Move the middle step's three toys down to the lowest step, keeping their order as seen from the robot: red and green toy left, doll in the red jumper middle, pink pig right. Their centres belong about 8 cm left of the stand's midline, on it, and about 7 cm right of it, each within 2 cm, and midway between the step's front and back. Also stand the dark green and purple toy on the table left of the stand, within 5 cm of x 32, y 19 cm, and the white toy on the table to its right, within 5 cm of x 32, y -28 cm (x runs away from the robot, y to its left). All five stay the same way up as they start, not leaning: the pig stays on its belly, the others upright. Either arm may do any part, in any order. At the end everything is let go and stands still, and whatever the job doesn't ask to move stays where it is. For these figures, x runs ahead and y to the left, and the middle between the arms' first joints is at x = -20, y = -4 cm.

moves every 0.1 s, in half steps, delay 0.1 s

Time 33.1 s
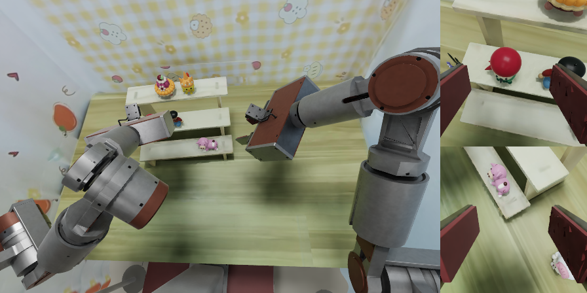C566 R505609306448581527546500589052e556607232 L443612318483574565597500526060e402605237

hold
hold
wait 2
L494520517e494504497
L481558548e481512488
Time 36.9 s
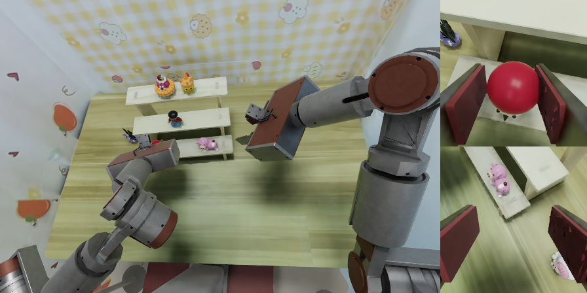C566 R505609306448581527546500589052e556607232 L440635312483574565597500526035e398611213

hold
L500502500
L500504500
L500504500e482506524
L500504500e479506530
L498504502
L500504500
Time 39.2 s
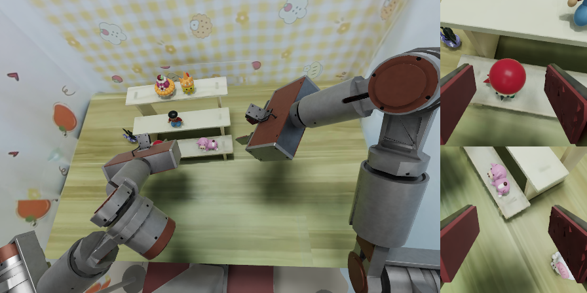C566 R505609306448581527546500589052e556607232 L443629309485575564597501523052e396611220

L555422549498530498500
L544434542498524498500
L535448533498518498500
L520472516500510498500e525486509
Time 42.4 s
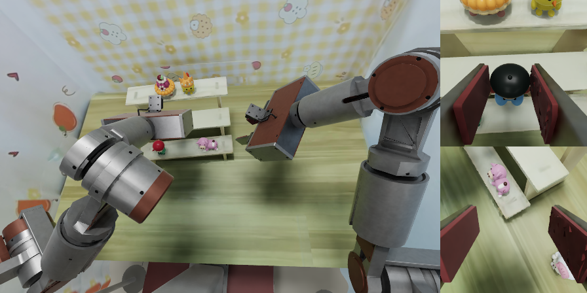C566 R505609306448581527546500589052e556607232 L458609321500576565600500501030e410602233

L518632462500486500490e467528455
L510612461498490502490e472524461
L500500500500500500490
L500500500500500500490
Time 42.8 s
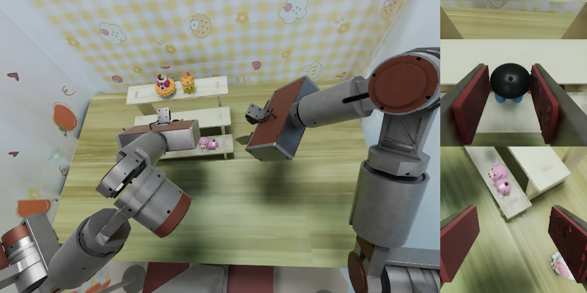C566 R505609306448581527546500589052e556607232 L460617319496574567600499506030e407605229

hold
hold
hold
hold
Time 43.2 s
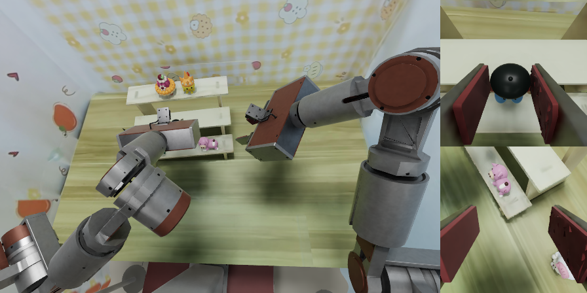C566 R505609306448581527546500589052e556607232 L460617319496574567600499506030e408605229

L500500498
L502500496498500500490
L502500496
L501500494496500500490
L501500494
L502500496496500500490
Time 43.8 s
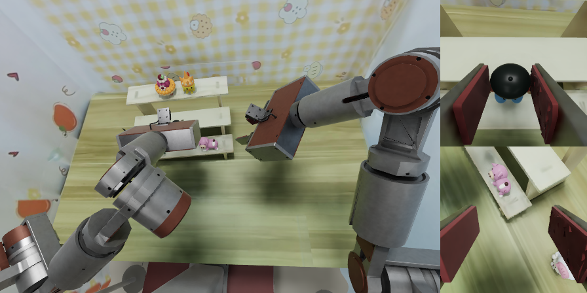C566 R505609306448581527546500589052e556607232 L460617318496575566600499506030e408604229

L500502496
L502500496498500498490
L501500494496500498490
L501500494
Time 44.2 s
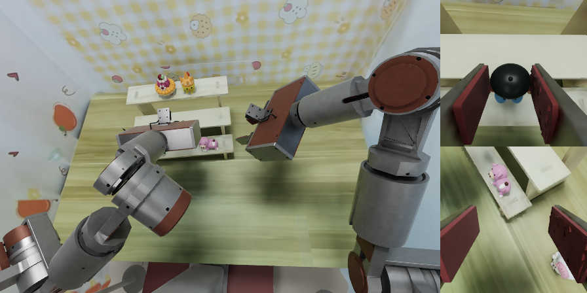C566 R505609306448581527546500589052e556607232 L460617317496577564600499506030e409604229

L502500496
L500502496496500500490
L500502496e501498508
L502502496
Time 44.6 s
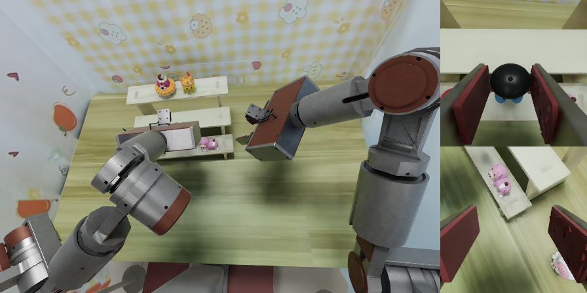C566 R505609306448581527546500589052e556607232 L460617316497578562600499506030e410604229

L502504496498500500490
L500504496
L500502496496500500490
L502504496
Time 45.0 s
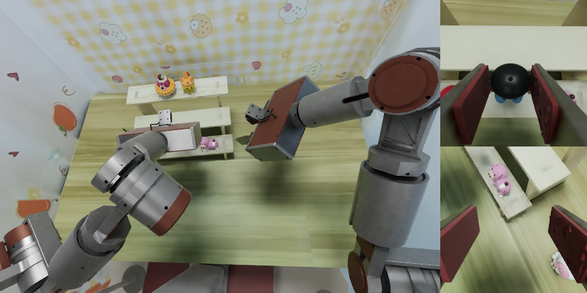C566 R505609306448581527546500589052e556607232 L461618315496579561600500506030e410603229

L502504496
L502504496498500500490
L502502496496500500490
hold
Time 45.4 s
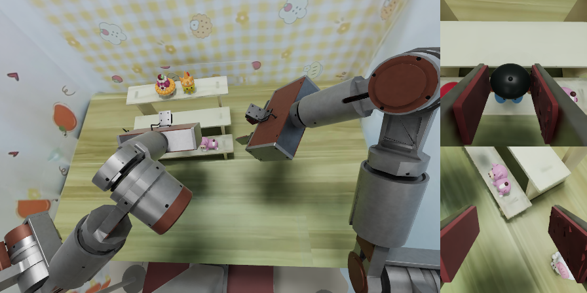C566 R505609306448581527546500589052e556607232 L461618315496580560600500506030e411603229

L500502500
L500504500
L500506500
L500506500
L498506500
L500506500
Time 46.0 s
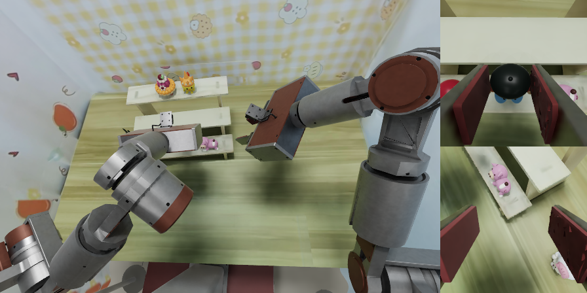C566 R505609306448581527546500589052e556607232 L461619314496581559600500506030e411603229

L500504500
L500504500
L500506500
L500506500
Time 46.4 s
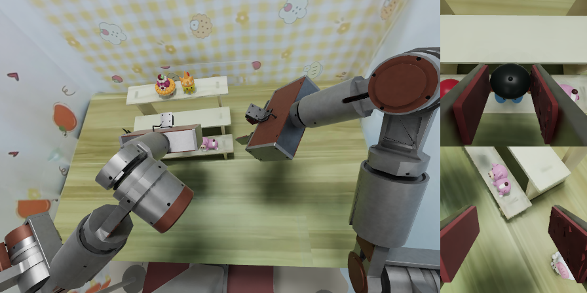C566 R505609306448581527546500589052e556607232 L461620315496581559600500506030e411603229

L500506500
hold
L500504500
L500504500
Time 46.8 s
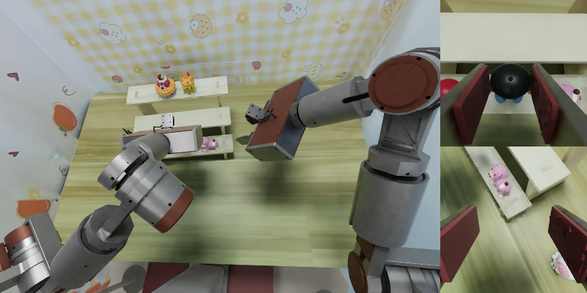C566 R505609306448581527546500589052e556607232 L461621315496581559600500506030e410603229

L500504500
L500506500
L500506500
L500506500
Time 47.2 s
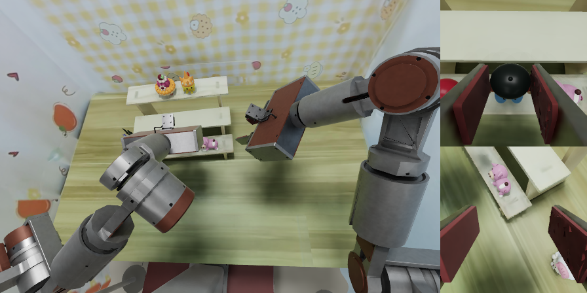C566 R505609306448581527546500589052e556607232 L461622315496581559600500506030e410604228

L500506500
L500504500
L498504500
L498506500
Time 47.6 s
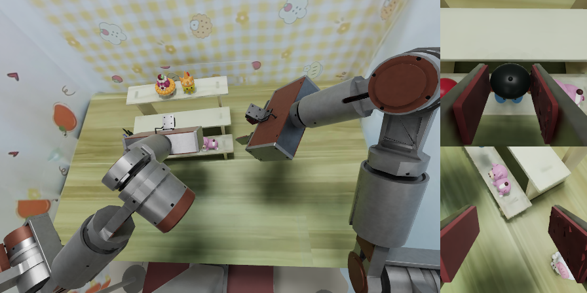C566 R505609306448581527546500589052e556607232 L461623315496581559600500506030e410604228

L500506500
Le505500489
L500504500e505500489
L500506500
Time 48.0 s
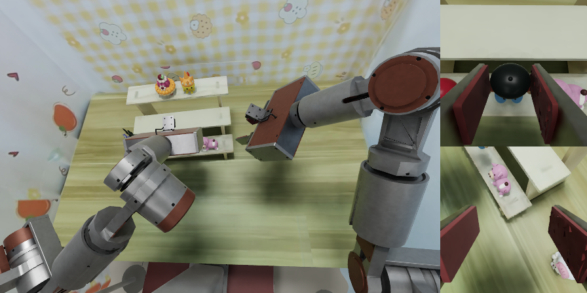C566 R505609306448581527546500589052e556607232 L461624315496581559600500506030e409604227

L500506500
L500504500
L500504500
L500506500
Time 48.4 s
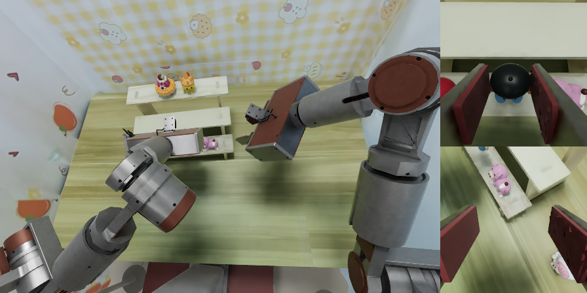C566 R505609306448581527546500589052e556607232 L461625315496581559600500506030e410604227

L500506500
L500504500
L500506500
L500504500
